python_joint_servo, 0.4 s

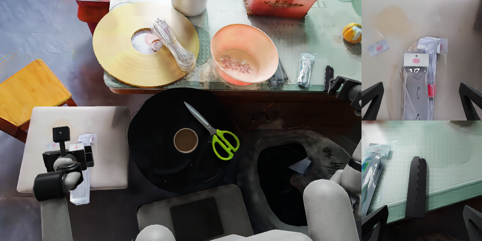R joints 4 40 53 -119 53 80 9, 417 -561 66, 67 -37 -64, -46 -89 4, 89. L joints 23 52 39 -133 61 75 3, 394 395 -74, 55 1 -84, -3 -100 -4, 90. Camera 150 173 719, 34 -18 -92, -22 -97 11
right.servo_j([0.077, 0.701, 0.919, -2.074, 0.918, 1.393, 0.158])
right.gripper.move(0.089)
left.servo_j([0.406, 0.914, 0.678, -2.322, 1.071, 1.314, 0.052])
left.gripper.move(0.090)

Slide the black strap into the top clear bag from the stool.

right.servo_j([0.053, 0.626, 0.935, -2.074, 0.851, 1.412, 0.139])
left.servo_j([0.407, 0.864, 0.652, -2.314, 1.072, 1.309, 0.094])
left.gripper.move(0.089)
